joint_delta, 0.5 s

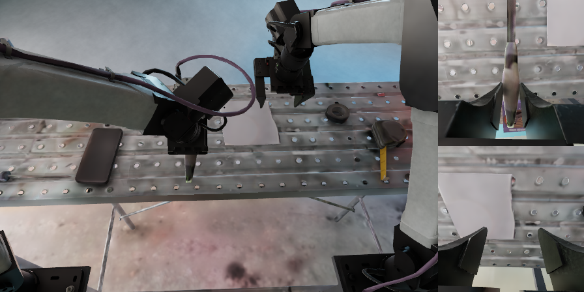R joints 20 122 90 -37 7 19, 427 -184 78, 36 0 -93, 0 -100 0, 87. L joints -53 108 66 -24 -25 -45, 282 44 82, 57 -4 -82, -4 -100 2, 28. Camera -82 2 598, 58 -4 -81, -4 -100 1

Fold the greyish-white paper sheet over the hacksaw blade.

L419623682373457388472
